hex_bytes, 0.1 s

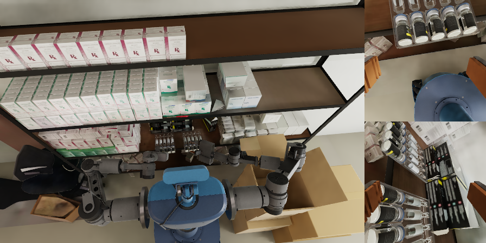R 49 1156 577, -81 30 50, 4 -82 57, 68. L -164 1154 522, 5 88 48, 100 -1 -8, 68. Camera 1278, -1 83 56, 100 1 0

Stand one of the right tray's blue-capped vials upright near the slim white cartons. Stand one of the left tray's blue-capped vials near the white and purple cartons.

7F880081A80779B8B796F8237E58208247D67F295D
